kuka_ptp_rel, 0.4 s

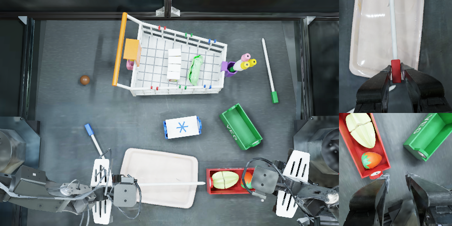R joints 31 -28 51 -22 63 56, -51 -260 126, 23 25 -94, 95 -26 16, 23. L joints -20 -3 43 30 23 -46, -90 109 75, 1 -51 -86, -100 -2 0, 13. Camera 0 1 862, 14 -1 -99, 0 -100 1

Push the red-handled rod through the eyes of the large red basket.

R: PTP_REL {A1 21.15, A2 -0.54, A3 5.02, A4 -8.09, A5 3.03, A6 14.81}
R: GRIP(21.7)
L: GRIP(0.0)
